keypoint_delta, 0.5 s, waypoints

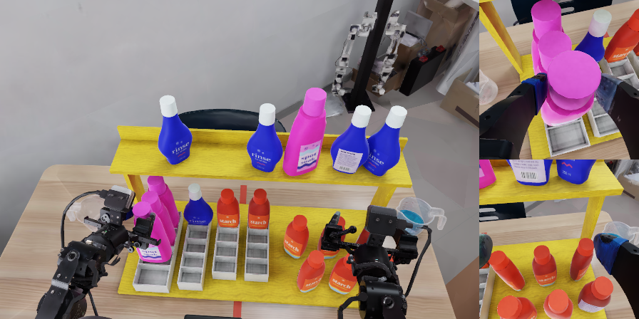R 243 625 384, 15 30 94, 99 0 -16, 90. L -214 682 433, 28 52 81, 95 0 -32, 41. Camera 940, 0 76 65, 100 0 0

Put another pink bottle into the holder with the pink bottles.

R500500500 L499522501462500512539499486
